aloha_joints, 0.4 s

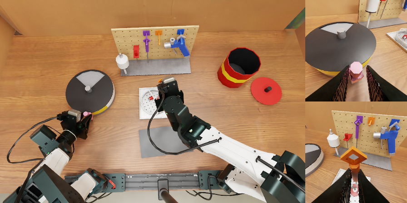R joints 45 83 40 20 27 8, 348 -12 183, 90 25 -36, 29 -96 5, 13. L joints 44 78 16 11 54 41, 269 317 73, 82 -33 -46, -34 -94 6, 32. Camera 68 26 801, 34 0 -94, -3 -100 -1
[0.759, 1.361, 0.279, 0.188, 0.937, 0.723, 0.33, 0.787, 1.456, 0.694, 0.343, 0.466, 0.140, 0.14]

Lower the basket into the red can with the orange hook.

[0.908, 1.227, 0.347, -0.147, 1.016, 0.953, 0.34, 0.785, 1.454, 0.697, 0.333, 0.420, 0.139, 0.00]
